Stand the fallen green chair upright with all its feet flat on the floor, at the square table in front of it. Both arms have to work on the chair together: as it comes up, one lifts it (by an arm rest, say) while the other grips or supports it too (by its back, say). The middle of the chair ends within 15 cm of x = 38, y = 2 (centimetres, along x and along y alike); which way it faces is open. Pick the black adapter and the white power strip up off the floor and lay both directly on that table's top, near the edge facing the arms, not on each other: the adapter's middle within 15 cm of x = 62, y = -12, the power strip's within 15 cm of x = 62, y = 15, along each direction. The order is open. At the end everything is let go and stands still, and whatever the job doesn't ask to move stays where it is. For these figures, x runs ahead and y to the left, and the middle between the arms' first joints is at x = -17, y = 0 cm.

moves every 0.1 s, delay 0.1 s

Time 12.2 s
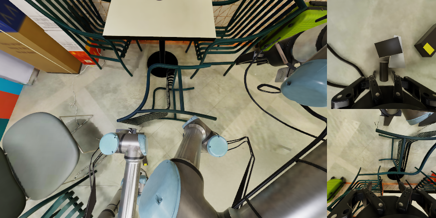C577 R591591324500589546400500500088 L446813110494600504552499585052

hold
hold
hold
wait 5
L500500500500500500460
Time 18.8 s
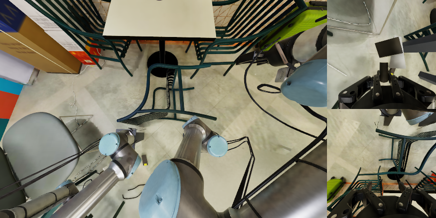C577 R591591324500589546400500500088 L376735143532591527567458561029

L485417588498514482490
L495413593496516481490
L506414591494516480490
L515422582493516482490
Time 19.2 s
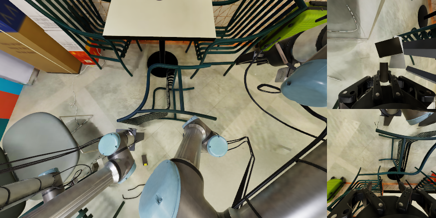C577 R591591324500589546400500500088 L372715164549585520567449554029

L521433569493514484490
L522447553493512487490
L518461537495509491490
L513475523496506494490
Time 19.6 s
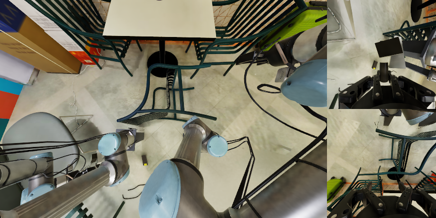C577 R591591324500589546400500500088 L376699180561579510566443550029

L508486513498503496490
L505493506
L503496503
L502498501
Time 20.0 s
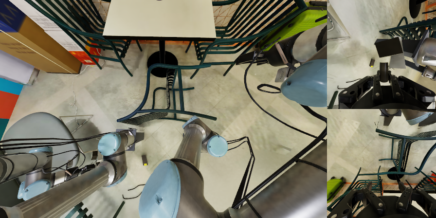C577 R591591324500589546400500500088 L378696183563577507565442549029

hold
hold
hold
hold
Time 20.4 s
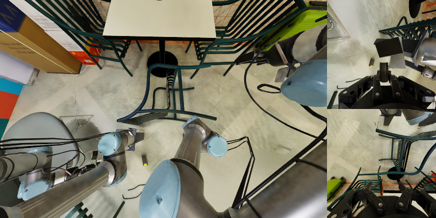C577 R591591324500589546400500500088 L378696183564577507565442549029

L495498503500501501490
L483493510500503502490
L466485523501507503490
L446475540503511505490
L429463561504516507490
L418450585506521508490
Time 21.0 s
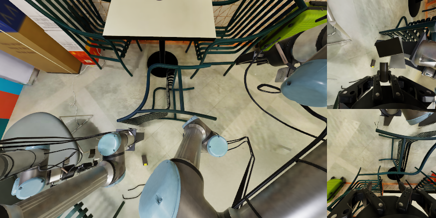C577 R591591324500589546400500500088 L370692190562578503570443544029

L434458573505517506490
L435448592506520507490
L441437612508522507490
L455448593506518505490
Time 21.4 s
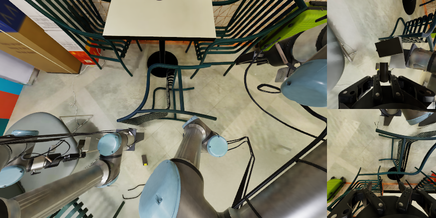C577 R591591324500589546400500500088 L352680210557582497579446529029

L462436614508522506490
L476451586506516504490
L485438607508520504490
L498426624510523504490
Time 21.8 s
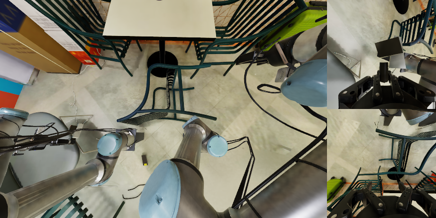C577 R591591324500589546400500500088 L343666234553585493585448512029

L502438603509519503490
L517427615510522502490
L517446584507516501490
L531436592508518501490
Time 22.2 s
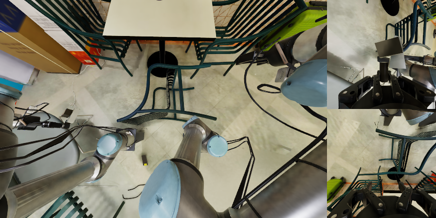C577 R591591324500589546400500500088 L345650261549586490586450493029

L543430595509520500490
L538443576508516500490
L546439574508517500490
L550442566508516499490
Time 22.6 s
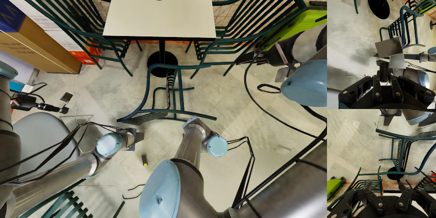C577 R591591324500589546400500500088 L353636281548587488584451478029

L549446558507515499490
L542456545506512499490
L529470530504509499490
L518482517502505500490
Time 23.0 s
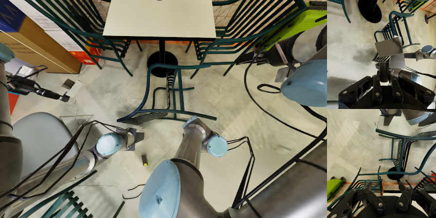C577 R591591324500589546400500500088 L364624294547587488581452465029

L509490509501503500490
L504495505
L502497503
L501498502
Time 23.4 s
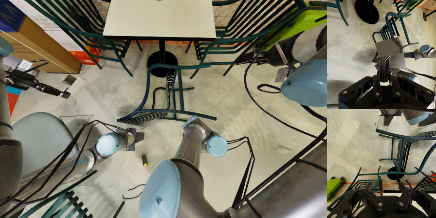C577 R591591324500589546400500500088 L366622296547588487580452463029

hold
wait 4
L498500506
L496496525499501503490
L495492555498502507490
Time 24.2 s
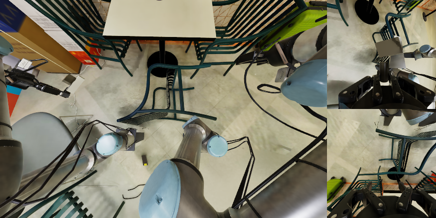C577 R591591324500589546400500500088 L366621297546588487580452463029

L498487591498503512490
L507484628498504517490
L509487610499503514490
L525486635500504516490
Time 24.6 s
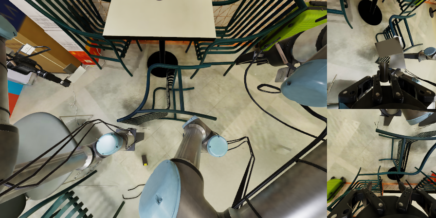C577 R591591324500589546400500500088 L366617319537592485583460462029

L523491602500503512490
L543490630502503515490
L537493599502502511490
L563492629505502514490
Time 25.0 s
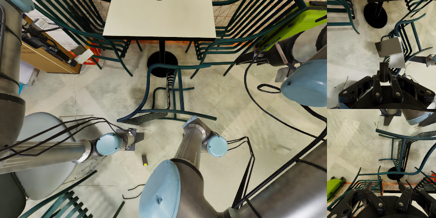C577 R591591324500589546400500500088 L373615347526595484586470459029

L553495599504501511490
L583495624507501513490
L568497595506501510490
L598497614508500511490
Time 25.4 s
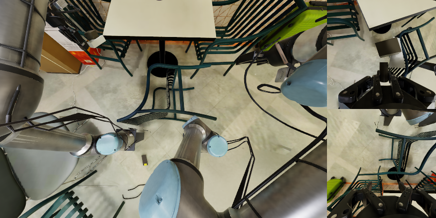C577 R591591324500589546400500500088 L388613375516598488588481457029

L578499586507500508490
L607500598509500508490
L584501573507500506490
L607502579509500506490
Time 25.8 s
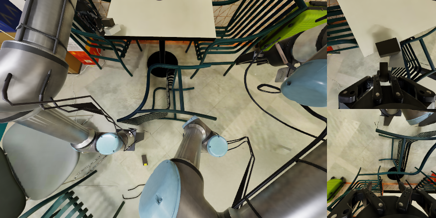C577 R591591324500589546400500500088 L410612398509599495589490456029

L582502557507500504490
L597503559508500504490
L597504553508499504490
L586504544507499503490
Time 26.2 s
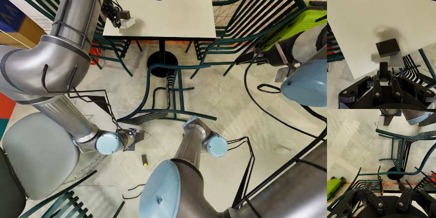C577 R591591324500589546400500500088 L432612413505600501590496456029

L563503531505499502490
L539503519503500501490
L521502510
L510502505
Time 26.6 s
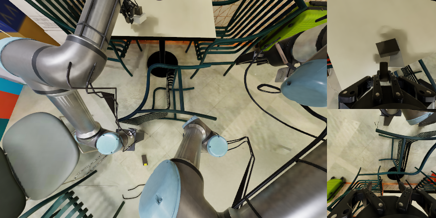C577 R591591324500589546400500500088 L446613420503600505590499456029

L505502503
L502502501
L501502501
hold
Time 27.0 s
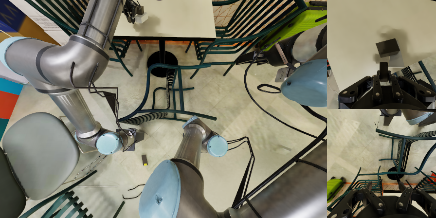C577 R591591324500589546400500500088 L448613420503600506590500456029

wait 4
L499505499
L499510499
L499513499
L499514500
L499512500
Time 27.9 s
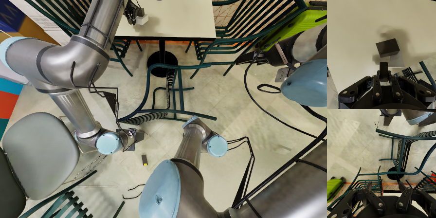C577 R591591324500589546400500500088 L448616420503600505590500456029

L499512500
L499511499
L499509499
L499508499
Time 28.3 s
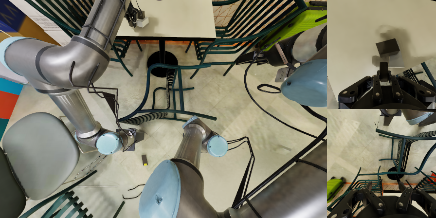C577 R591591324500589546400500500088 L448620420503600505590500456029

L499507499
L499506499
L499505500
L499504500
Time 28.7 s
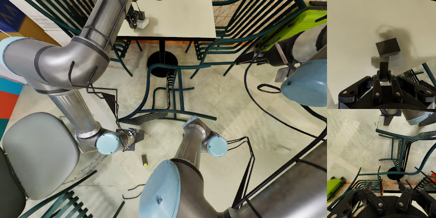C577 R591591324500589546400500500088 L448621420503600505590500456029

L499504500
L499504500
L499504499
L499504499
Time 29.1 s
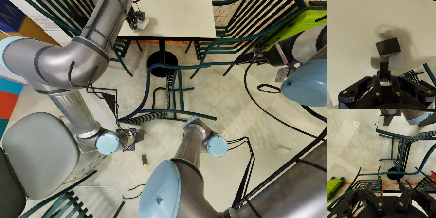C577 R591591324500589546400500500088 L448623420503600506590500456029

L499504499
L499503499
L499503499
hold
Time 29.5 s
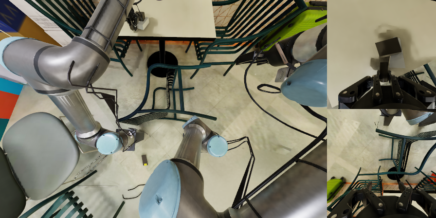C577 R591591324500589546400500500088 L448624420503600505590500456029

L499502500
L499501500
L499502500
L499502500
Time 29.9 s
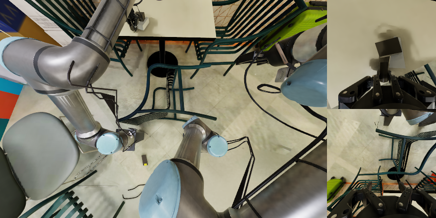C577 R591591324500589546400500500088 L448625420503600506590500456029

L499503500
L499503499
L499502499
hold
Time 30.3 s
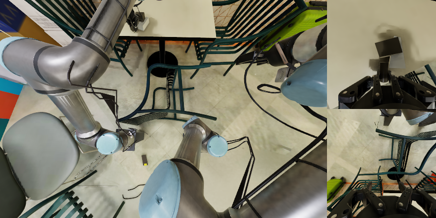C577 R591591324500589546400500500088 L448626420503600506590500456029

hold
hold
hold
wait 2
L500499500501500500523
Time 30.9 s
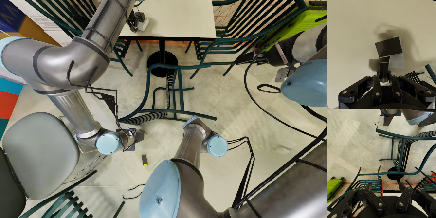C577 R591591324500589546400500500088 L447626420503600506590500456029

L501500500500500500523
L501500501500500500523
L501500501500500500523
L501500501500500500519
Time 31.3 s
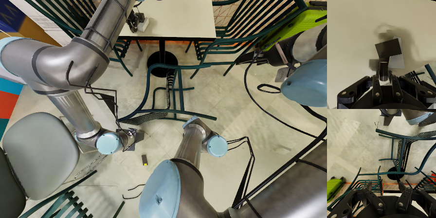C577 R591591324500589546400500500088 L447625420503600506590500456048

hold
hold
hold
L500502500
hold
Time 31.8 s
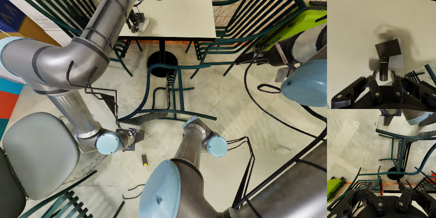C577 R591591324500589546400500500088 L447625420503600506590500456052

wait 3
L500494499
L500488499
L500488499
L500483500
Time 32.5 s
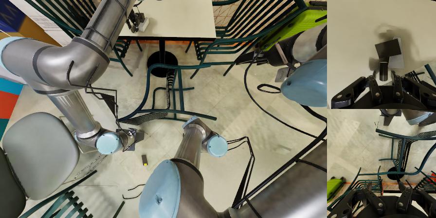C577 R591591324500589546400500500088 L447624420503600506590500456052

L500480500
L500477500
L500479500
L500479500
